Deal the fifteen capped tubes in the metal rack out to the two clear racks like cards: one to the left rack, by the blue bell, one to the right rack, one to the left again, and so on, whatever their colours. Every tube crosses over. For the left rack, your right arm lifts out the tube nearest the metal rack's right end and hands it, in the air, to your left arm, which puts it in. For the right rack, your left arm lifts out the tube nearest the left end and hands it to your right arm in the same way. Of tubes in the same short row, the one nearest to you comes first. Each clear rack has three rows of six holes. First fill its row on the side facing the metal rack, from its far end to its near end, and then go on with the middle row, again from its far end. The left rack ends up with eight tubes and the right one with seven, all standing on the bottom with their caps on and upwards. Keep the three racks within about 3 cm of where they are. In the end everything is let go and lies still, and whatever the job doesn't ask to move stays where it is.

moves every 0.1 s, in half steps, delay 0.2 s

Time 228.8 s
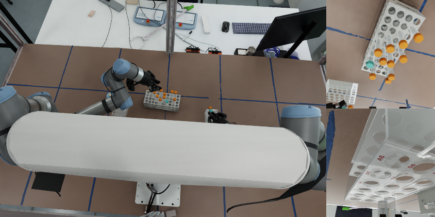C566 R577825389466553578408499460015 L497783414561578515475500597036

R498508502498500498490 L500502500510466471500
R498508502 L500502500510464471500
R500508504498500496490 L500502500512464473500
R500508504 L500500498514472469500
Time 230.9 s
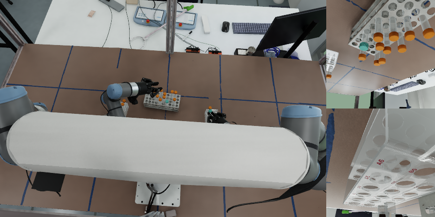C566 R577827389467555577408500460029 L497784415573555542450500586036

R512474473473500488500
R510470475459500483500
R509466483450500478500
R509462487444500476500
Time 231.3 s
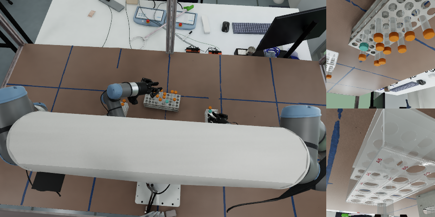C566 R578824386468561573408500460029 L497784414572555542450501586036

R509460489444494474500
R509456491444486474500
R506456494446478474500
R504456496448470474500
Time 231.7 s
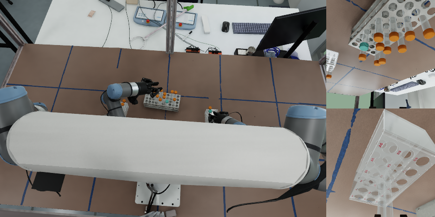C566 R579820385475579556409501458029 L497784415572555542450501586036

R502456496452464472500
R500456498454460471500
R498458498456458471500
R496458500458456471500
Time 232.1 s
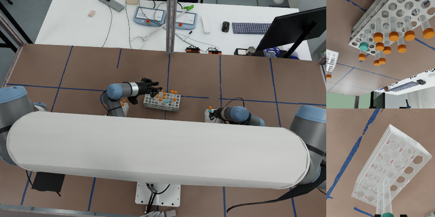C566 R579815385479591535415501447029 L497784415573555542450500586036

R494458500460456469500
R492458501462456469500
R494468500470466476500
R494476498481478483500
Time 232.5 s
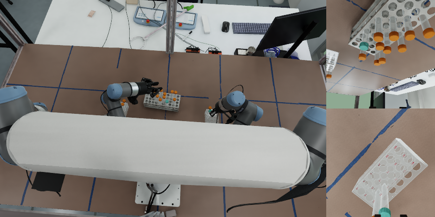C566 R579811385487598515427501432029 L497784415573555542450500586036

R498486498489488491500
R500494498494494494500
hold
hold
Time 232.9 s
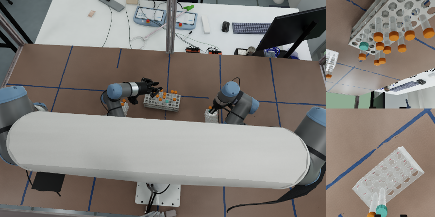C566 R578808385493600506434500425029 L497784415573554542450500586036

hold
hold
hold
hold
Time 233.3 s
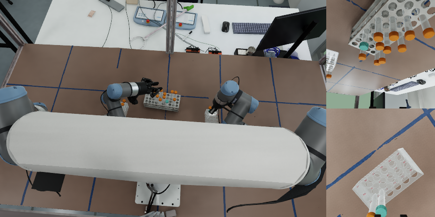C566 R578808384494600505434500425029 L497784415573554542450500586036

R489506509500496500500
R460518529502486500500
R414534559502470498500
R358548587502450496500
R304554607502434494500
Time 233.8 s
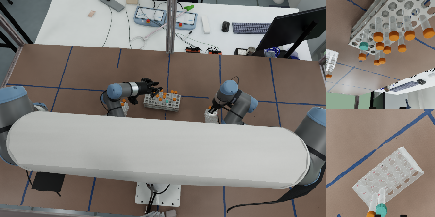C566 R576809387494600505437500423029 L497784415573554542450500586036

R262548618501422492500
R304534591500438494500
R292520584500436494500
R293506574500438494500
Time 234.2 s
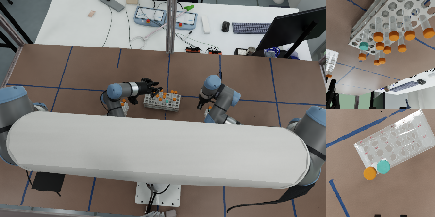C566 R553815400495600504460502408029 L497784415573554542450500586036

R298496564500440494500
R331492549500450496500
R380492531500466498500
R427494516500480498500
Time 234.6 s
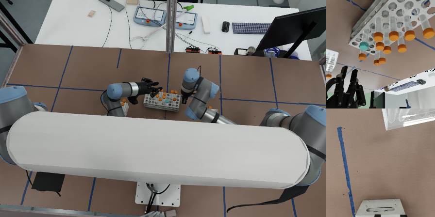C566 R529816409496600503483502401029 L497784415573554542450500586036

R460498507500490498500
R480500502
R490502499
R494502498
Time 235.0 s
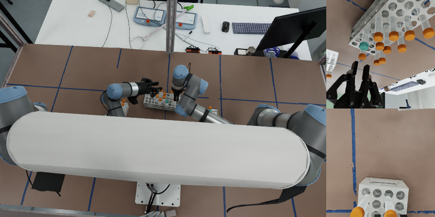C566 R521815411497600503492503400029 L497784415573554542450500586036

R496502498
hold
hold
hold
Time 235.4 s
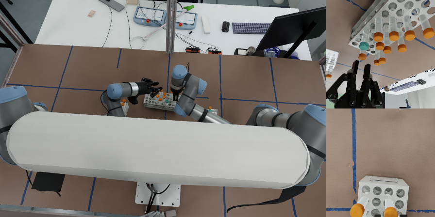C566 R520815411497600503492503400029 L497784415573555542450500586036

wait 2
R502504500
R502508498
R502512498
R502516498
R502518498
R502516498
R502516498
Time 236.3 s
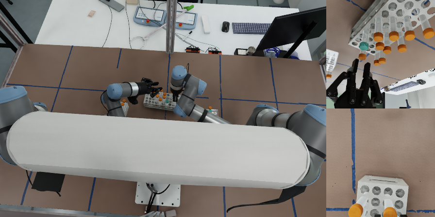C566 R520816410497600503492503400029 L497784415573555542450500586036

R502514500
R502514500
R502512500
R502512500
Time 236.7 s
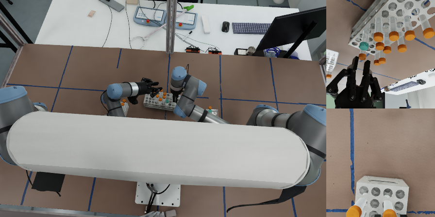C566 R520818410497600503492503400029 L497784415573555542450500586036

R502510500
R502510500
R502510500
R502510500
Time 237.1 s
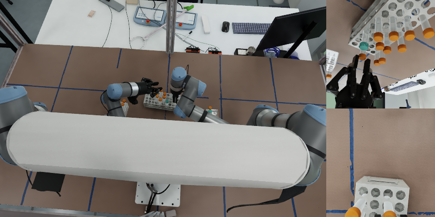C566 R520819410497600503492503400029 L497784415573555542450500586036

R502510500
R502510502
R502510502
R502510502
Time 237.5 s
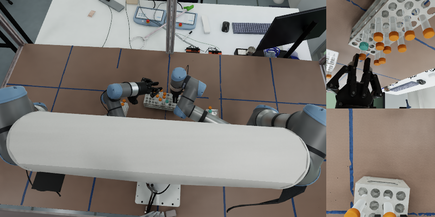C566 R520820410497600503492503400029 L497784415573555542450500586036

R502508500
R502508500
R502506500
R502504500
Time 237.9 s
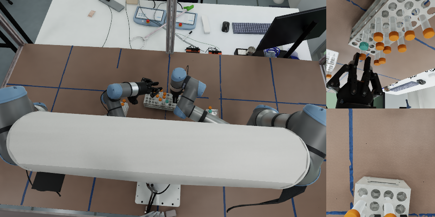C566 R520821410497600503492503400029 L497784415573555542450500586036

hold
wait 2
R502502500502500500471
R500500500502500500471
R500496502502500500471
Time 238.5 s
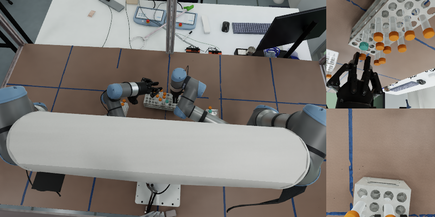C566 R520821410497600503492503400029 L497784415573555542450500586036

R496492504
R494480506500500500480
R495472508500500500480
R495460508498500498480
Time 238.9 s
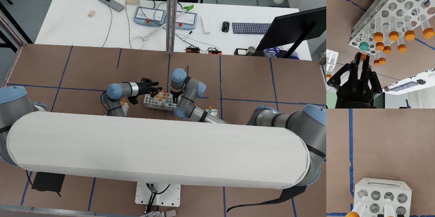C566 R520821410497600503492503400021 L497784415573555542450500586036

R495452510
R497448508
R496446506496500498490
R496446506
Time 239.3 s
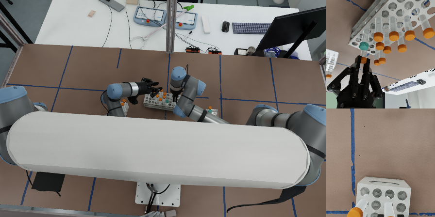C566 R520818411498600503492503400021 L497784415573555542450500586036

R496446506496500498490
R496446506496500498490
R496446506
R496446506
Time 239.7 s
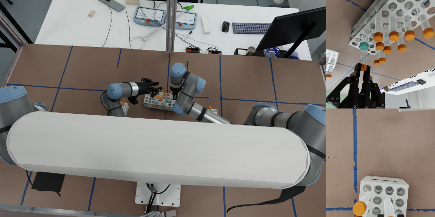C566 R520812412499600501492501400021 L497784415573555542450500586036

R498446504
R498456504
R498468502
R498478502
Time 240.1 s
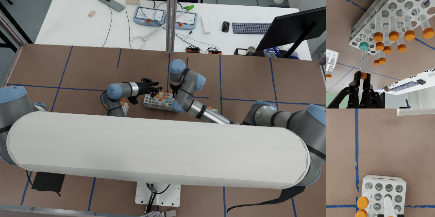C566 R519806412500600500492500400021 L497784415573555542450500586036

R498486502
R498490502
R498492502
R498494502
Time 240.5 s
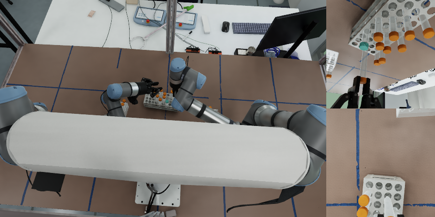C566 R519804412500600500492500400021 L497784415573555542450500586036

hold
hold
hold
hold
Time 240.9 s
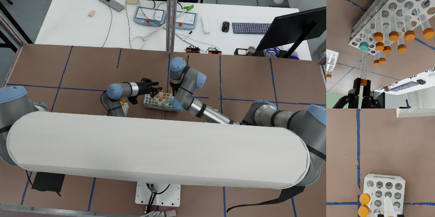C566 R519803412499600500492500400021 L497784415573555542450500586036

hold
R496496502498496500490
R482480505498484500490
R465456513498470500490
R445426518500452498490
R427400522500438498490
R415378520500428498490
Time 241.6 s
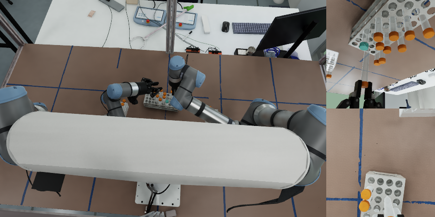C566 R516800413499600499500499400021 L497784415573555542450500586036

R413368519500422500490
R417368514500424500490
R427380512500432500490
R444406506500448500490
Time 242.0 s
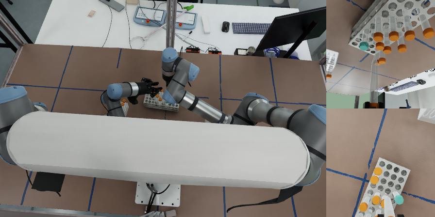C566 R506785416500600499530500405021 L497784415573555542450500586036

R464436505500466500490
R480462502500480500490
R490482501500490500490
R496492500
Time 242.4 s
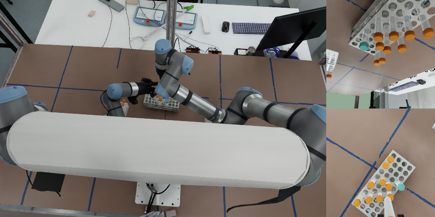C566 R500775416500600500549500413021 L497784415573555542450500586036

hold
hold
hold
hold
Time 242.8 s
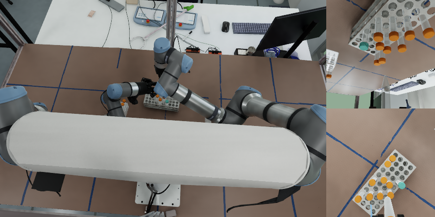C566 R499773416500600500551500414021 L497784415573555542450500586036

L506492502
L512482505
L519472509
L523462512498500500500
L521464512
L517472509
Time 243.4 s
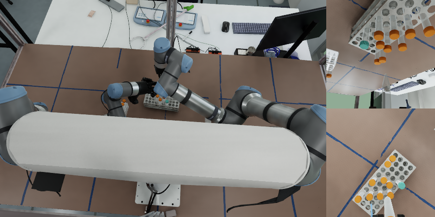C566 R499774416500600500551500414021 L498782415572555542450500586036

L511482507
L506488504
L504492504
L502494502
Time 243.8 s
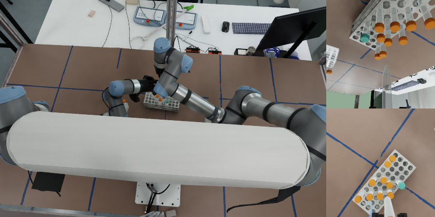C566 R499774416500600500551500414021 L500780416572555541450501586036

L502494502
L500496502
hold
hold
hold
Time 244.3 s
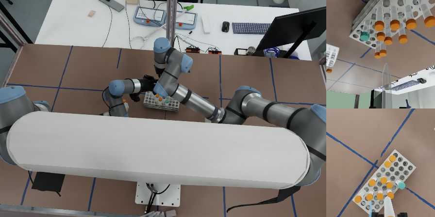C566 R499774416500600500551500414021 L500779416572555541450501586036

hold
hold
L500500498500500500464
L500500498500500500464
L500500498500500500464
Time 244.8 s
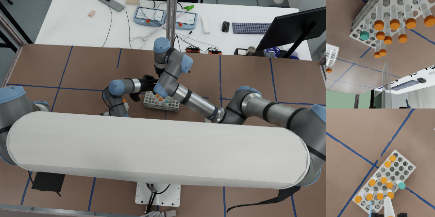C566 R499774416500600500551500414021 L500779416572555541450501586036

hold
L500502500500500502478
L500502500500500502485
L500502500500500502485
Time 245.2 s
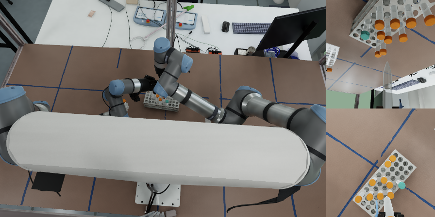C566 R499773417500600500551500414021 L500778416573555541450501586015

L500502500500500500485
hold
hold
R500500500500500500516
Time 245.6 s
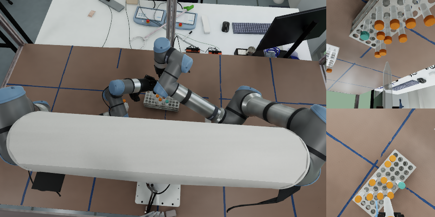C566 R499774416500600500551500414021 L500779416572555542450501586015

R500500500500500500516
R502488502500500500516
R504476504500500500516
R504476504500500500514
